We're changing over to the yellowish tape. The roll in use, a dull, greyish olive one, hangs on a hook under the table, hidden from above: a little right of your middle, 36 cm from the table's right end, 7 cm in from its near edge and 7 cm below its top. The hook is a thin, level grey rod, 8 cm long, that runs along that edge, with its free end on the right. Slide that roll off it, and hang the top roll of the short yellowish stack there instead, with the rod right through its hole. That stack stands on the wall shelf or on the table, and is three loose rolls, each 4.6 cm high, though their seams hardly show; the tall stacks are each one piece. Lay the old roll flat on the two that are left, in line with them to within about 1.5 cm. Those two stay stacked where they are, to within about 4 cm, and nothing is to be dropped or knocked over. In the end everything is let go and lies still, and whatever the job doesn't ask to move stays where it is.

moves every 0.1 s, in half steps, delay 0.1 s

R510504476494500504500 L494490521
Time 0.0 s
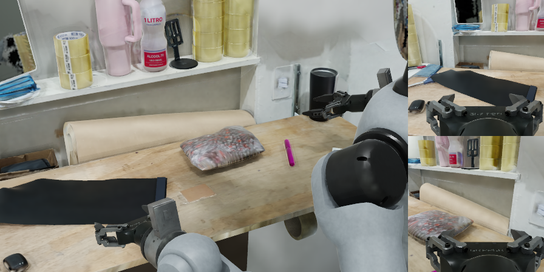C527 R569652590415527545546498589102e694660496 L452654463447526581583499555102e561662350

R519506454487498510500 L485478542
R530510421479498515500e529454402 L481462568e398494496
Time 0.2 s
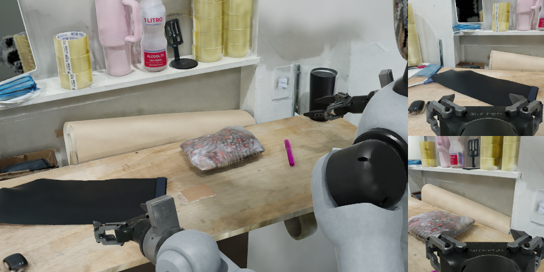C527 R570652585413525542545504589102e695659490 L450652467446526580583499556102e555662351

R540514402474498517500e531432375 L476456581498502499500e374484497
R547524389472498517500 L478460586
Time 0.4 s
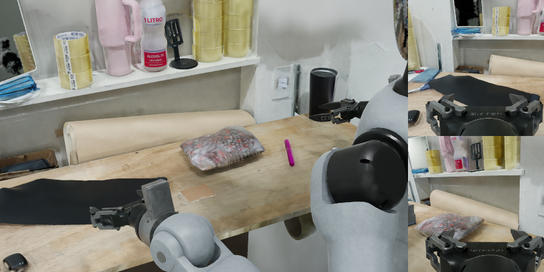C527 R574653575411523539543515589102e697653478 L448648475447527580583499556102e543661351

R549520390470500520500 L473458584
R547520388468500520500e503386365 L473462582e363442509
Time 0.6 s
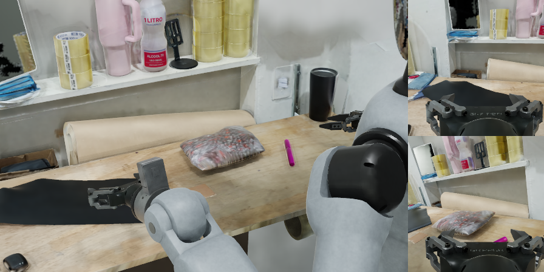C527 R578655563409520536540528587102e697645463 L445643484447527580583499555102e529658352

R547520388468498520500e507362386 L472462581498502499500e366440522
R547526383467496519500 L470464581
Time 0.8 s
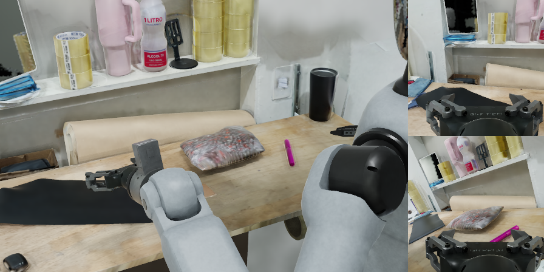C527 R584656548406515532535543583102e697630448 L442637495448528581584499555102e512651356

R549526388467500519500 L468462580496500499500
R548526392467500519500e491366447 L469460582e393442558
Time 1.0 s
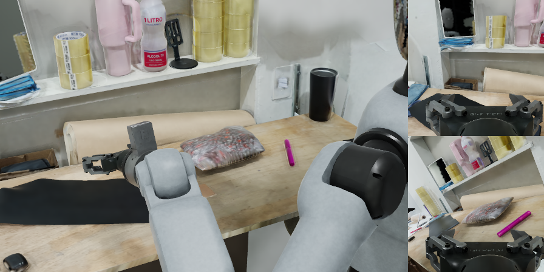C527 R587657540405512530531552580102e695620442 L440635501448529580584498555102e503648360

R548528392467500519500e506368481 L467458582e404446563
R544554391461496521500 L464462578
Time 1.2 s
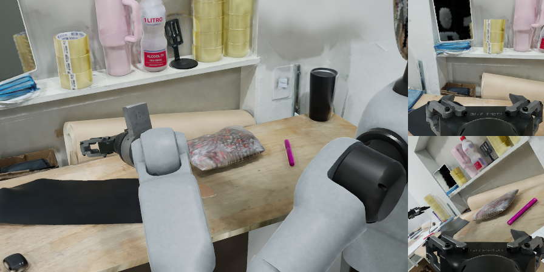C527 R593660526404506527524566572102e695607438 L436629512448529580584499555102e492643369

R542568401460498525500 L468462580498500499500
R534594427460498525500e535520547 L469460582e429444575
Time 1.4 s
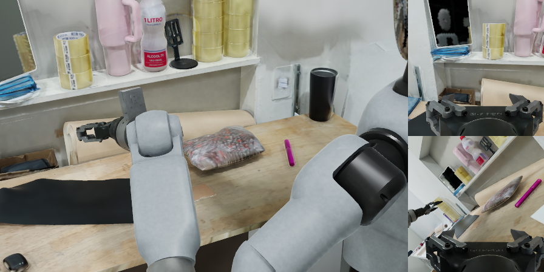C527 R596665518403502525518574564102e696605439 L434626519448529580584499554102e486639375

R524612447461498523500e550556574 L465460581496498499500e436438573
R510624463465494523500 L462462578
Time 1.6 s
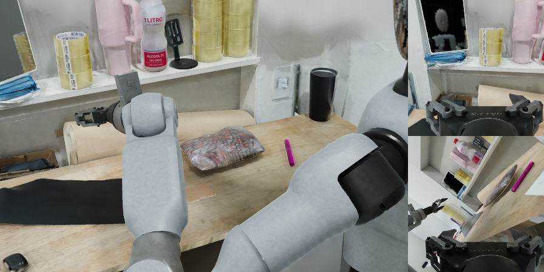C527 R598675513403497525511584553102e699610444 L431621527448530580584499555102e480635383

R506628481468496521500 L465460581
R499630493468498521500e508626577 L465462581498500499500e460442577
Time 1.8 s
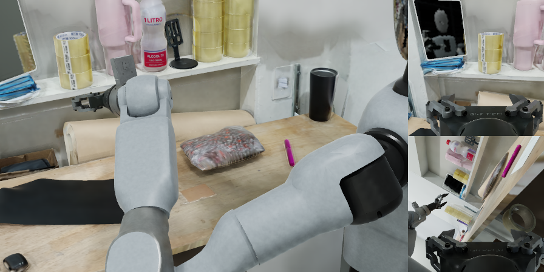C527 R599690511404490525501591541102e701624452 L428616538449531580584499554102e474628394

R495630496468498521500e499624584 L463460580e466434575
R468614511472504521500 L460458579498498499500
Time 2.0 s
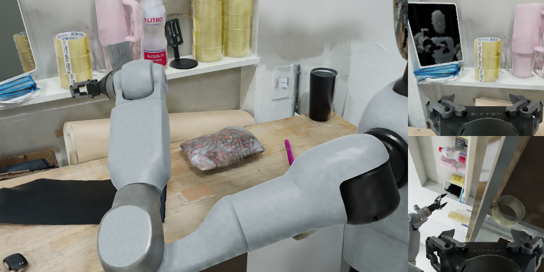C527 R597702511405485527494595530102e700637458 L425611546449531580584500554102e471623402

R443598535477516519500 L463464580
R422554550487528516500 L463462580496500499500e484438578
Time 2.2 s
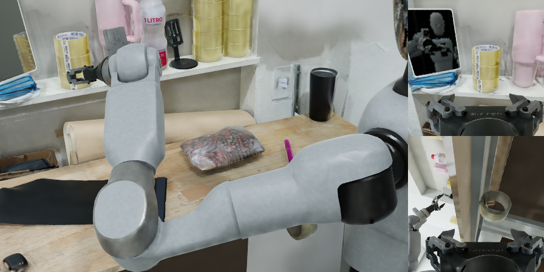C527 R593709514407482532490596525102e695645459 L423608553449532580584499554102e469619409

R411524559494534510500e444570495 L460462577e489428575
R429506547497526507500e469546513 L459456576
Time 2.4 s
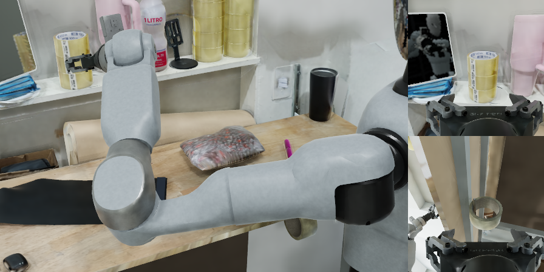C527 R585713521413480545490597524102e689653458 L420604562450533580585500553102e468613417

R448500528498512506500 L460464577
R475502514499506502500 L467472560
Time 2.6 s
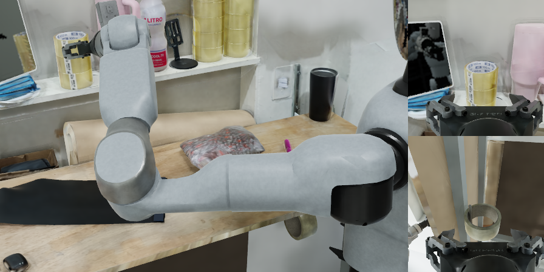C527 R579713524415478549489597524102e687657459 L417600570450533580585500553102e468608425

R492500503 L471480540497496497500e505444541
Re517500528 L480492518e502458516
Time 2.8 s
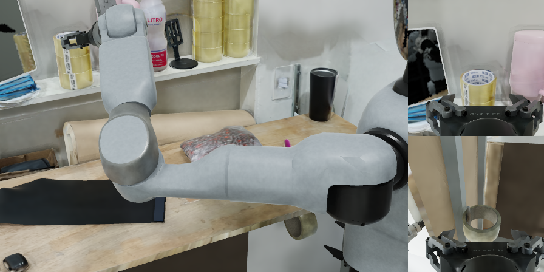C527 R578712524416478550489596524102e686658460 L415598575450534579584499554102e469604430

Re516500530 L488492504
R495502496 L494506498
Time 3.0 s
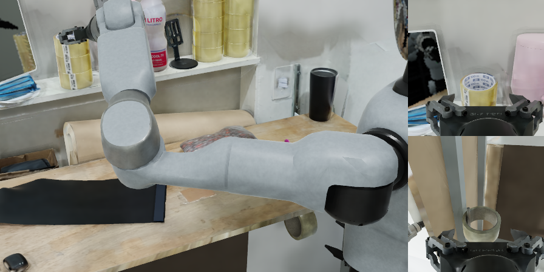C527 R578712524416478550489596524102e687658461 L414597575449534579584499554102e469601432

L498504499
hold
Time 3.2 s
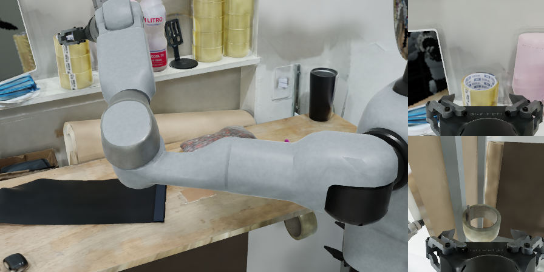C527 R578712524416478549489596524102e687658462 L414597575449534579584499554102e469601432

hold
hold
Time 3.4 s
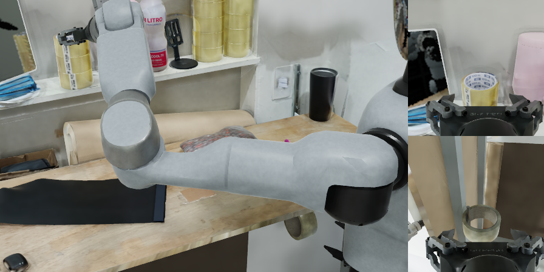C527 R578712524416478550489596524102e687658462 L414597575449534579584499554102e469601432

hold
hold
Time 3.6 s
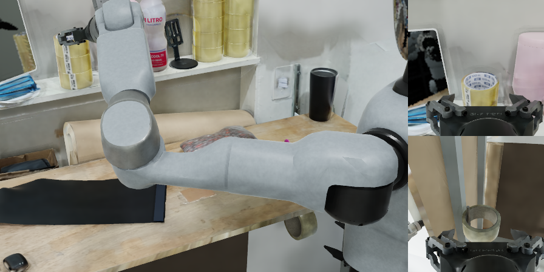C527 R578713524416478550489596524102e688658462 L414597575449534579584499554102e469601432

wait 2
R479496504 L490508515
R458490507 L480516529
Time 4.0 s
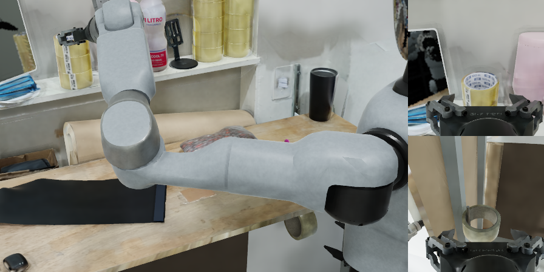C527 R577713525416479550490597523102e687658463 L413597576449534579584499554102e469601433

R440478521 L470524542
R433476533e494526543 L461524549e513470544
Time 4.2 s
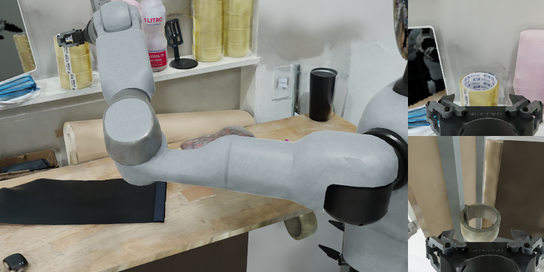C527 R571712526416479550490597523102e686660464 L411600581450534579584500554102e470600437

R438476537e496528552 L462524545e515466543
R441478528 L461518534
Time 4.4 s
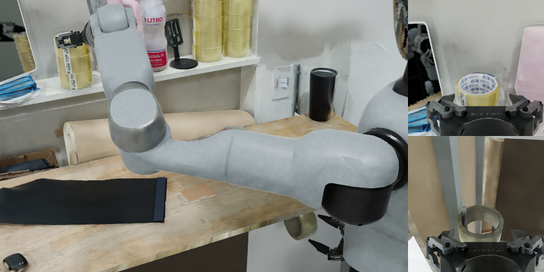C527 R564710531416479550490597524102e685663468 L408603587450534579584499554102e472598441

R454482523 L467514528
R464484520 L473512524
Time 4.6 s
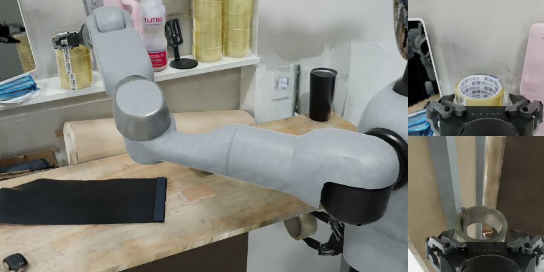C527 R560709533416479550490597524102e684665470 L405605590450535579584499554102e473596446

R479490509499500502475e501510529 L482504512502498501476
R491492501499500502475e507504531 L490500503500500500476
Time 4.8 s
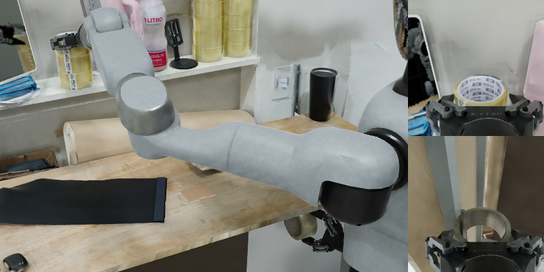C527 R557708535417478551489597523096e684666473 L403605592449534579584499554095e474596448

R496496494500498500483 L498500499500500500483e501478496
R497496497500500500484 L498498499500500500488e500474496
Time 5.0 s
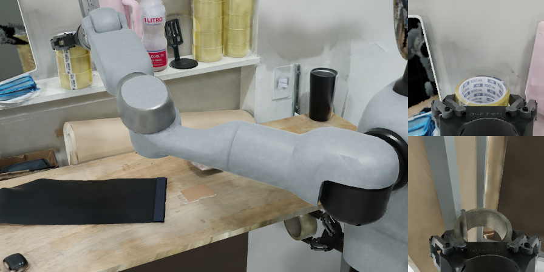C527 R557708535416479550489597523095e684666475 L403605592450534579584498554091e474594448

R504488491499500502484 L500490500497500501488
R507480481501500503484e518486509 L500480500500500500488
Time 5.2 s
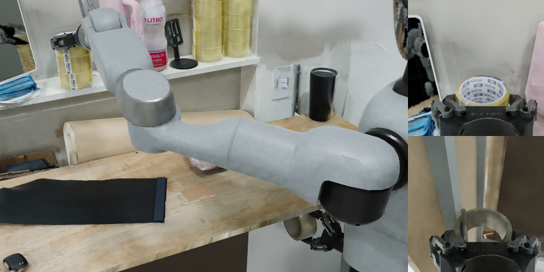C527 R557707534416479550489597523095e685666475 L403605592450535579584500554091e475593448

R506486485e516490513 L500470500
R501492492 L500464500
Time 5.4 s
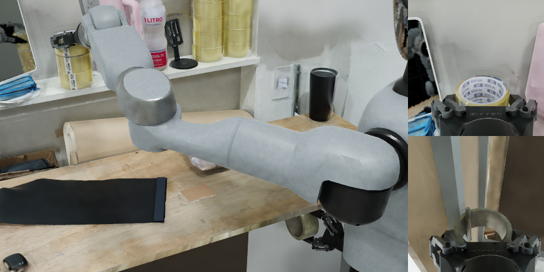C527 R558706533416478550489597523095e686665476 L403603591449535579584500554091e475592448

R501494498 L501472503
R500494500 L503486503e504480501
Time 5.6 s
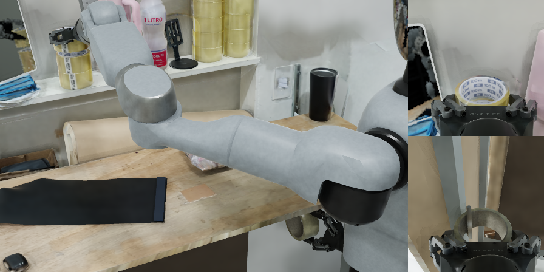C527 R558706533416478550489597523095e686665476 L403600591449534579584500554091e475591448

R500494500 L502496501e503482499
R501494498 L498492499
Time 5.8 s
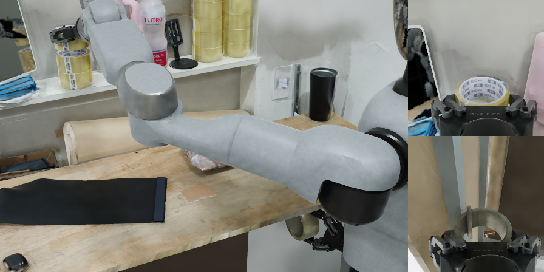C527 R558706533416478550489597523095e687665476 L403601592450534579584499554091e475590448

L500492500
L502492501
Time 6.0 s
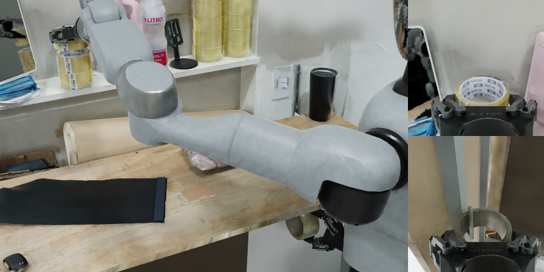C527 R558705532416478550489597524095e687665476 L403600592449534579584499554091e475589448

L502496501
hold
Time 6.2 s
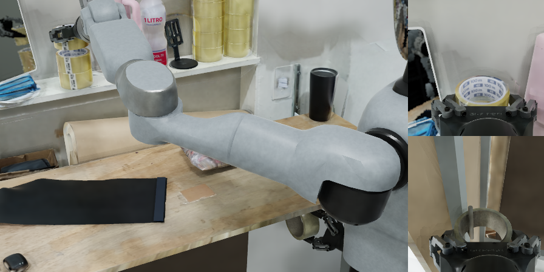C527 R558705532416478550488596524095e687665476 L403600592450534579584499554091e475589448

hold
hold
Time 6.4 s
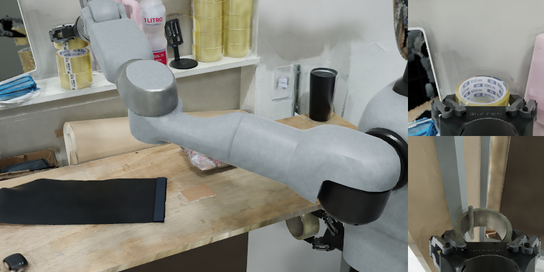C527 R558705532416478550488596524095e687665476 L403600592450534579584499554091e475589448

R520500510 L513498479
R539500520 L528498457
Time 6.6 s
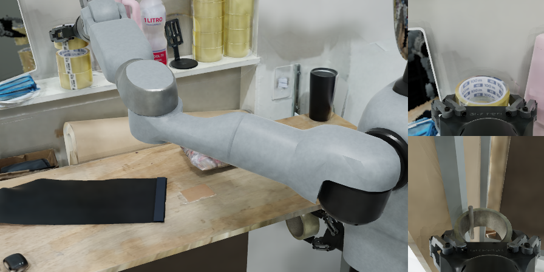C527 R559705533417477550488596523095e688664477 L403600590449534579584499555091e474589445

R553502528 L552496430
R557502529 L578498419
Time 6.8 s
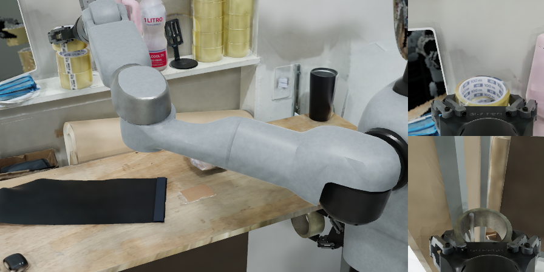C527 R565705536417477550488596524095e690662478 L405599582448534578583499556091e471590436

R557502529 L592502416
R557504529 L602508423e487506398
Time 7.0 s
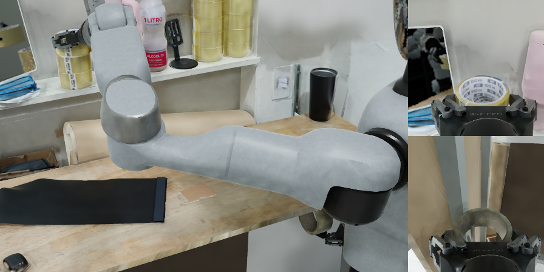C527 R571705539417477550488596524095e693659479 L412599571448534578583499556091e469591424

R564504524 L614524436499512502490e493506405
R572506518499498497490 L620534447499520502490
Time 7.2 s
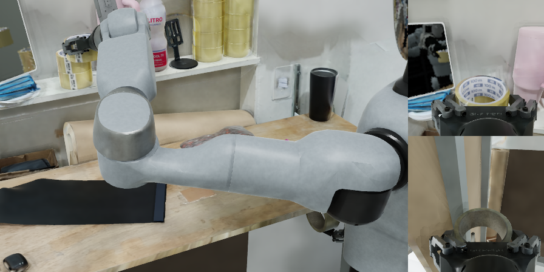C527 R577705541417477550488596524095e695656481 L422600564449533580584499554091e468593414

R572508486500486494490 L624554466498524499490
R569510457503476493490 L620562475498522499490
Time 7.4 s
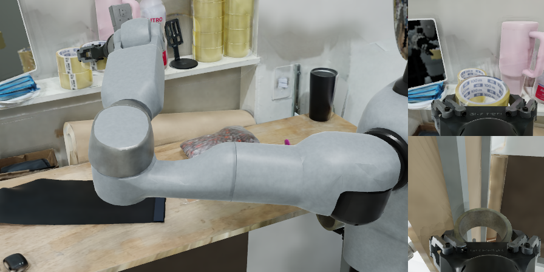C527 R584705540414478547488596523095e699652483 L433605559456534583588499547091e468594407

R563512441504474491490e533452513 L621566482497522501490
R560512438504476491490e527456507 L620564481499524502490
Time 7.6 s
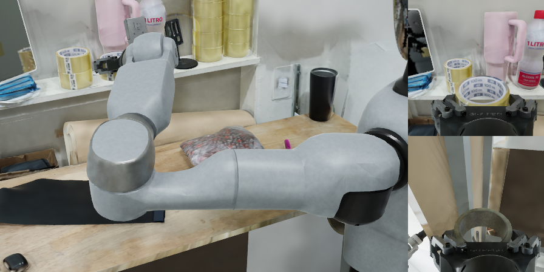C527 R590705534410479537488596524095e703647485 L445611557462534586591499541091e468597401

R561508438501476492490 L618564481500524500490
R560506438501474492490 L617566478498522499490
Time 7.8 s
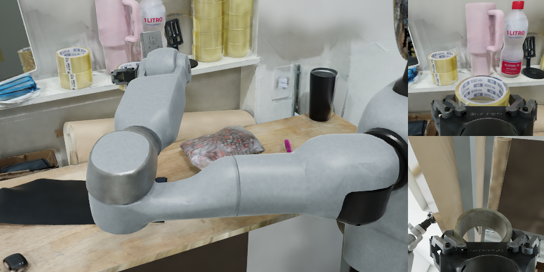C527 R596706527406481529488596524095e705642487 L456618555469534589594500533091e469599397

R556488441506470491490 L618564481498522499490
R553472444506468490490 L618564481500522500490
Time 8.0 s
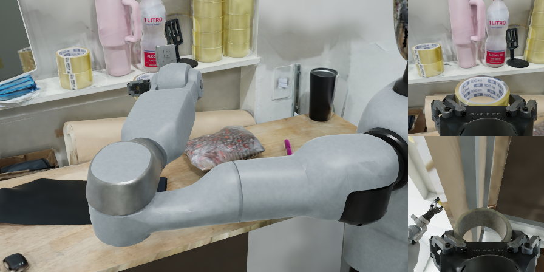C527 R602705520403483519488596524095e709636491 L468624553475534591596500526091e469601394

R538446459517476490490e530418527 L617564478500522500490
R525428471527482492490e527410513 L617564476498522499490
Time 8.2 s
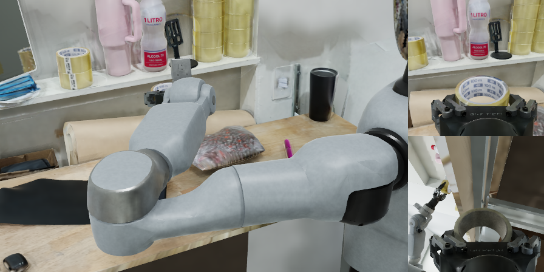C527 R607700515401486508489595528095e712629494 L479630551482533593598500519091e470603392

R510416487526488493490 L615562477498522499490e505540487
R501414496525488493490 L615564477498522499490e506546491
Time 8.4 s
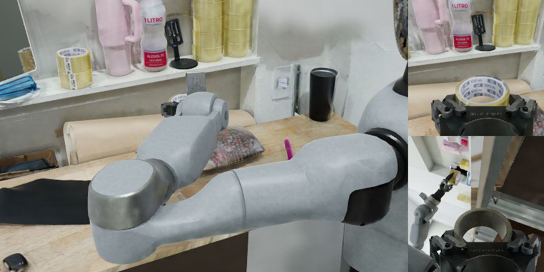C527 R608692514401488502490592537095e714619496 L490636549489534593599500512091e470606391

R494410498525486493490 L615562477499522497490
R494412500525486493490 L615558477501522498490
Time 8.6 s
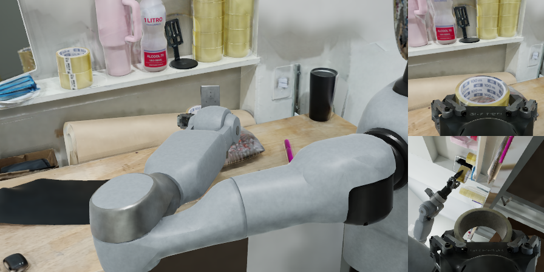C527 R608683513400491497491589545095e715609499 L502642547496534594600500504091e471610390

R483414504526486493490 L613564477500520500490
R474418511528486494490e500430463 L617564476498522499490
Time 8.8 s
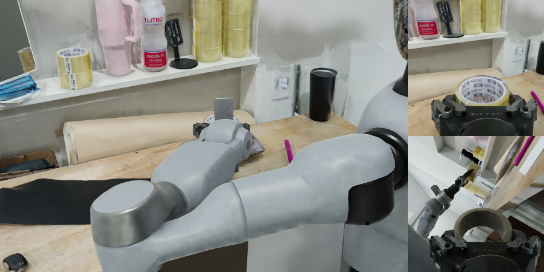C527 R607675514401494491491584553095e716600499 L513649544503533594600500497091e471613391

R459424520531484493490e500460446 L617562476499522497490e506546513
R452432534532488491490 L613562477499522497490e507554516
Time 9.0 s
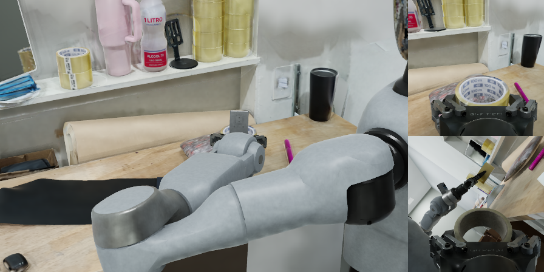C527 R602665516401500484489577563095e716594495 L527657542512534593599500487091e471618393

R439446538531486493490 L613562477499522497490
R433460538530486495490e503540488 L613560477500520500490
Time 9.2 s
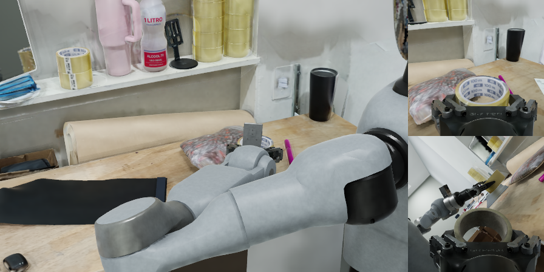C527 R595661519402505478488571570095e716595495 L538663539519534592598501480091e472623395

R428474540528486494490e504572495 L609562475498520499490
R424478549527490496490 L604560477499520497490
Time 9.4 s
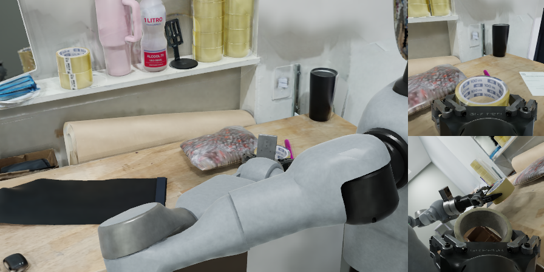C527 R588659524404509475487564575095e716601497 L550669537526533591596500473091e472627399

R423482547526488495490 L566554486499512497490e514548514
R423484542526486495490e490558578 L533554492498506499490e514542503
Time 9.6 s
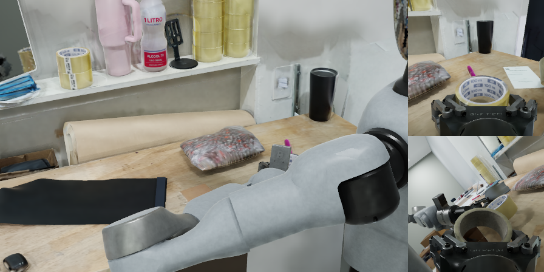C527 R582658527405513473485559579095e715605501 L555673536529533590595499469091e473630400

R423486540526486495490e485554586 L509536499
R421486541527488496490 L502524501
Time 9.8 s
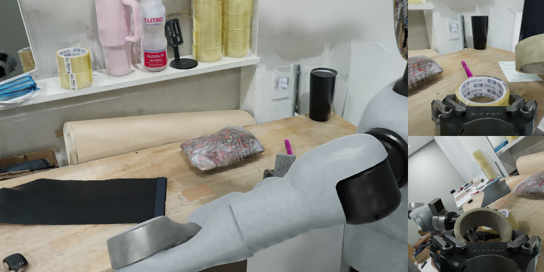C527 R574657531406517469482553583095e714609511 L556677535530534589595500469091e474633400

R419492534527488496490 L500512500498500499514
R417496529526486495490 L500508500498500499512
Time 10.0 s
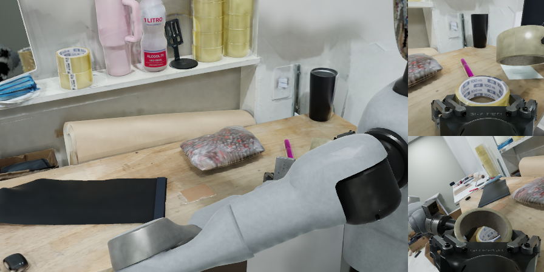C527 R566657535408522467480544587095e711612522 L556678535530534589595499469092e474633400

R416504520526486493490 L501502498500500500510
R415508513527486492490 L500500496
